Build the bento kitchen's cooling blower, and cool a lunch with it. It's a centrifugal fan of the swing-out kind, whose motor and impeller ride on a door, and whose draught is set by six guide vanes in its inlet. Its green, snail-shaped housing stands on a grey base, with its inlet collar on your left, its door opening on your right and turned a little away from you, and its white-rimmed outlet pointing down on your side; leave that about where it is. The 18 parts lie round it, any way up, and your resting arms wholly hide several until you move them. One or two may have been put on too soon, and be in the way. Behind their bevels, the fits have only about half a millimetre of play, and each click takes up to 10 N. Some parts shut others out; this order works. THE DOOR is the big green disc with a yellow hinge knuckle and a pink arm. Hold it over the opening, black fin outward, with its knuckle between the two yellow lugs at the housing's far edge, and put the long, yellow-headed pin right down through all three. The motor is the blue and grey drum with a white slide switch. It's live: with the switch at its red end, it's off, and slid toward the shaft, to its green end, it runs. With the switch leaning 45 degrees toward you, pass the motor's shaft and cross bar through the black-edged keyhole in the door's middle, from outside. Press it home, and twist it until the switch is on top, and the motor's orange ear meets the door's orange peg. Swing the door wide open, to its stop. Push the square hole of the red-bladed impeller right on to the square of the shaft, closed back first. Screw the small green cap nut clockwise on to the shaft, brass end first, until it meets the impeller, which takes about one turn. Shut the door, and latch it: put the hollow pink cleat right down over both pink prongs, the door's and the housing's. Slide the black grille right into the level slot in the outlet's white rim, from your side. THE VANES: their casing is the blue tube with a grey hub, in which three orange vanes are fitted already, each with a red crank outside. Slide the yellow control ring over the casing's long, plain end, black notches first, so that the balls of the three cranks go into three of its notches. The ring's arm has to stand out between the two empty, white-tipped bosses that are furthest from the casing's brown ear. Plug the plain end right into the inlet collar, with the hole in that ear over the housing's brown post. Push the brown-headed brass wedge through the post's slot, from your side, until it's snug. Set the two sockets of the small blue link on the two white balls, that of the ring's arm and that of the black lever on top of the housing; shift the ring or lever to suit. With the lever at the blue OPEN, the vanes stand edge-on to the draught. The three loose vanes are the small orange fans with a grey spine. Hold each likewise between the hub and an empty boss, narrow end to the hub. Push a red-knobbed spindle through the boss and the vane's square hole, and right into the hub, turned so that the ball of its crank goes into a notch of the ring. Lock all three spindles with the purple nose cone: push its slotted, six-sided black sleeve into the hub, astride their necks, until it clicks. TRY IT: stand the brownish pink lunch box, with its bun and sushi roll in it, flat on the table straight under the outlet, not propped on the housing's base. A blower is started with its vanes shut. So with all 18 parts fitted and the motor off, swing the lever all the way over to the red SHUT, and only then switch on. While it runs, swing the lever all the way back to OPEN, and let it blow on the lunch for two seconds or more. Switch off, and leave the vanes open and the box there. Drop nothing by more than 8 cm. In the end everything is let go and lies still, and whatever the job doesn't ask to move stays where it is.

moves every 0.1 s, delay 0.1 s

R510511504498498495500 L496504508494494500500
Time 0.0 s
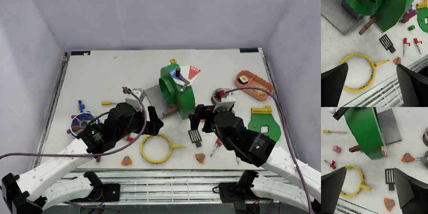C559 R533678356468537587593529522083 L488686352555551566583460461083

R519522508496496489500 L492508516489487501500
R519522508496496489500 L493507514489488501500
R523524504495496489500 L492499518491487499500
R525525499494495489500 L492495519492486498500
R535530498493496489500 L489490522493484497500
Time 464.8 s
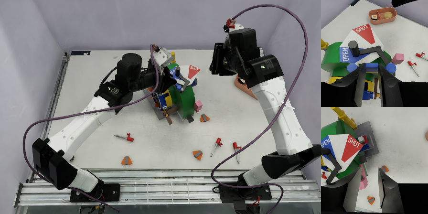C559 R546654390479562576598518512029 L509658381583527549552496415022

L510494504504502496490
L510495504504502496490
L509497503503502497490
L506499503
L503499502
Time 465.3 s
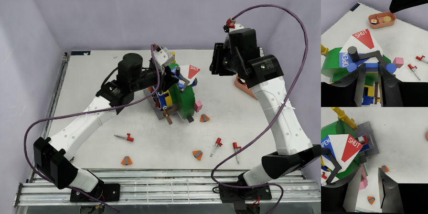C559 R546654390479562576598518512029 L512657381584523549551497414022

L501498501
hold
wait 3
L499501499500499499490
L499502499
L499505499
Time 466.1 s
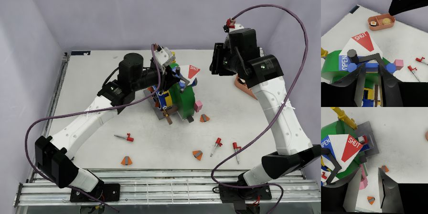C559 R546654390479562576598518512029 L512657382585522548550497414022

L498503498
L499499498
L498495498
L498495498
L498496499
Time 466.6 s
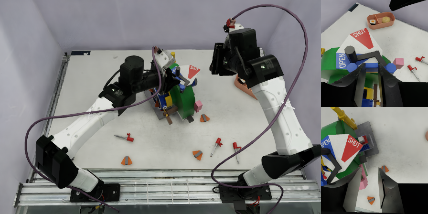C559 R546654390479562576598518512029 L513659382585522548550496414022

L498496499
L498495498
L498496499
L498496499
L498496500
L498497500
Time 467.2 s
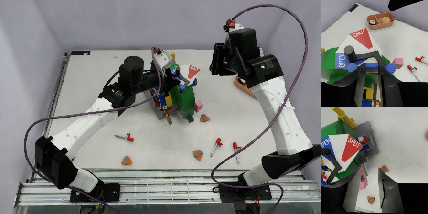C559 R546654390479562576598518512029 L513659381585522548550496413022

L499498501
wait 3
L500501501
L500502501501500499490
L500504501
L500506501
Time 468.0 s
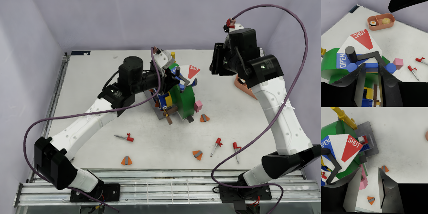C559 R546654390479562576598518512029 L512659381585521549550497414022

L499506501
L499505500500500500490
L499508500
L499510500498500502490
L499510500
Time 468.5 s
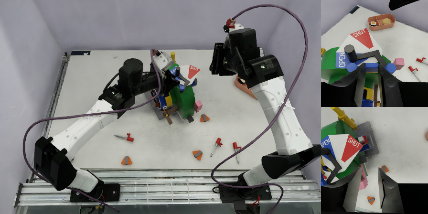C559 R546654390479562576598518512029 L512660381585519549550498414022

L499510500497500502490
L499510500497500502490
L499510500497500502490
L499510501497500502490
L499510501497500502490
L499510501497500502490
L499510501497500502490
L499509501498500502490
L499509501
L499507500
L500506500
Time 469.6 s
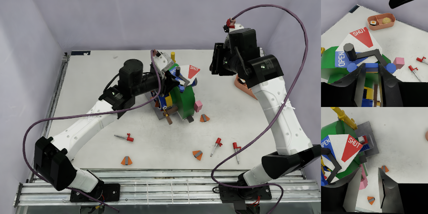C559 R546654390479562576598518512029 L512661381585520549550497414022

L500504500
L500504499
L500504500
L500504499
L500504499
L500504499
L500503499
L500504500
L500503500
L500504499
L501503499
L501503499
L500503500
R499511499495505504500 L500498500500500499490
R499521498490511508500 L501493500502500498490
R501532494485517511505 L501494499501501499514
R503542491481520512505 L501496499501501499511
R507548487479523511507 L491494493500501500510
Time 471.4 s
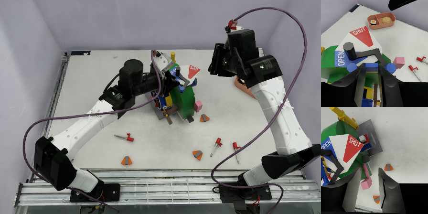C559 R545657389480565574597525504031 L512662381585521549550497414027

R510549484479525510500 L482487487501501500500
R513549482480527509505 L472486480505502502500
R515549481481528508500 L464482477510503503500
R516548481482528507505 L470479478520505504500
R517546482484528507500 L479478481527507504500
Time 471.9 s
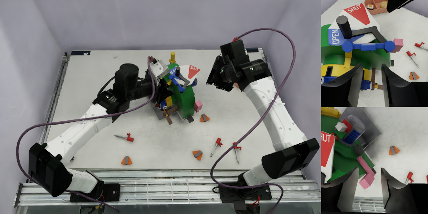C559 R548675385490579560591532472039 L505668375584530545549497413032

R513531486489522505500 L490478488525506502500
R513532487489521504500 L498485491527506503500
R512533488489522504500 L503486493530506503500
R511530489490518503500 L503481495527505500500
R511535490488520503506 L508477495531505499500
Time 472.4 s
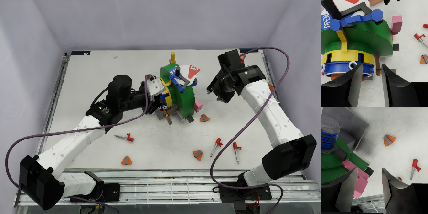C559 R551689380498588548579531447041 L500675369584534543539517410032

R509537492487521504506 L511473497536505498500
R509547491484524504507 L517479495539506499500
R507553491481525505500 L520482494541506500500
R503551493481525506505 L523480497542504499500
R500546495481525507500 L525479498543504497500
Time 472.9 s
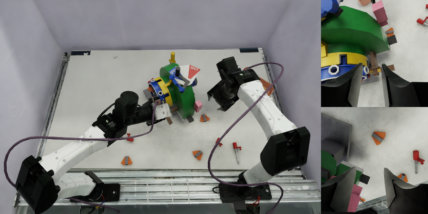C559 R554702378503594533562524426049 L504685362586533540524543413032

R496542497481526507500 L527480498543503496500
R494541497481526507500 L529481499542503496500
R491539500481525507500 L530484498540503496500
R490536503483525507500 L530483496539503496500
R492524504487519506500 L523472501533501492500
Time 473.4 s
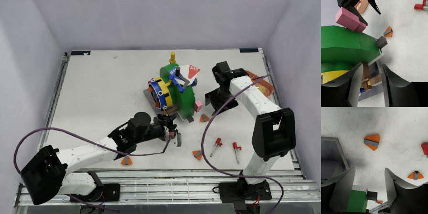C559 R552717380502599513538511408051 L513698356587530539506572431032

R493523502490514504500 L522472499531501492500
R495525501492510502500 L522473497531501492500
R496523499493508501500 L520473496527501492500
R498518497494506500500 L520481491526502494500
R499511495495504500500 L519482491527502494500
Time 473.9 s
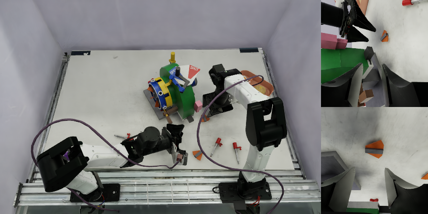C559 R550726382499600504525504403051 L520708350588529537492587451032

R500506493495503500500 L517477494525502492500
R501505491495502500500 L515481491524503493500
R501505490495502500500 L513477492524502492500
R501506490495502500500 L514474491523502491500
R502506490495502499500 L512475490520502491500
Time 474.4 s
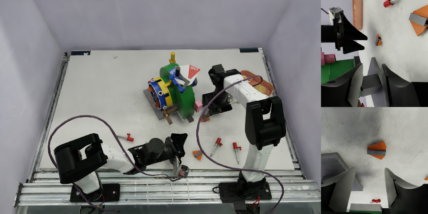C559 R549727383499600505524505403051 L523718344588531536479593471032

R502506491495502499500 L509472494516501490500
R502505491495501499500 L507469496513500489500
R502504491496500499500 L507468498511500489500
R502502493 L508469498510500489500
R501500496 L508471498509500489500
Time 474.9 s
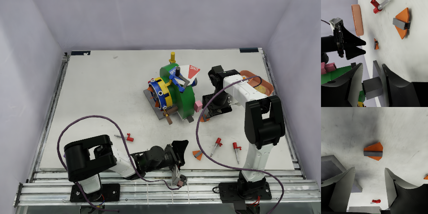C559 R549729382499600501522501402051 L523722339588532534473595483032

L508473498508499489500
R500498501 L508473498507499489500
R500498502 L508471499507499489500
R500498502 L508468501506499488500
R500498502 L509467503505498487500
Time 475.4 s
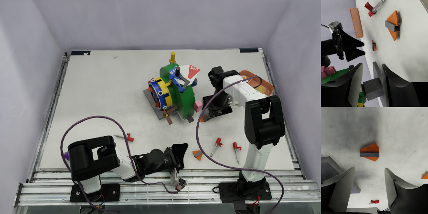C559 R550729380499600499522500402051 L523724337588533533469594488032

R500498502 L509467503505498487500
R500498502 L510466503505498487500
R500498502 L509467503504498487500
R500498502 L509467503504498487500
R500498502 L509468504504498487500
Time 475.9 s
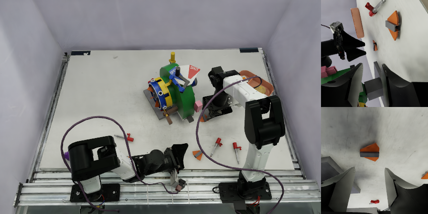C559 R550729380499600499522500402051 L523723337588532534470595489032

R500498502 L508471504503498488500
R500498502 L507476503502499490500
R500498502 L505482502501499493500
R500498502 L505487501500500495500
R500498502 L504491501500500497500
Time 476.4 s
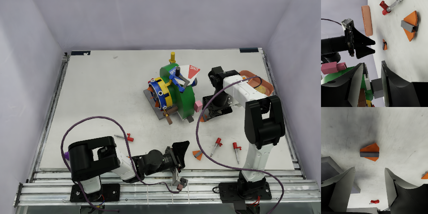C559 R550729380499600499522500402051 L524718338590523536478597492032

R500498502 L503494501
R499498502 L502498500
R500498502
R500498502
L500502500
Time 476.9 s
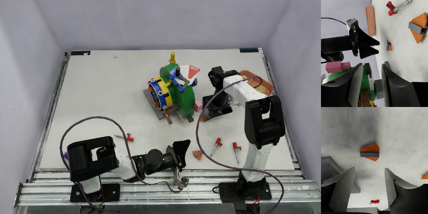C559 R550729381499600500522500403051 L525715338591521536481598492032

L500502500
L500502500
L500502500
L499502500
L499502500
L499503500
L499503500
L499502500
R499506502 L499502500
R499512504502500500500
